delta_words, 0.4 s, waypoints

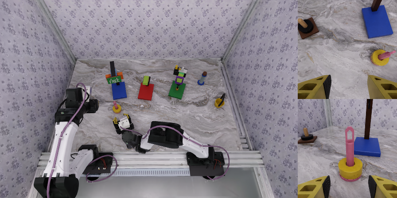R -176 891 398, -43 4 90, 90 2 43, 44. L -314 757 417, -2 77 64, 100 0 3, 43. Camera 957, -1 86 50, 100 1 0

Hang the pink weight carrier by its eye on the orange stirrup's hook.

R left 6 down 15 away 12 tipaway 1 tipleft 1 close 1 L right 0 tipaway 0 close 1
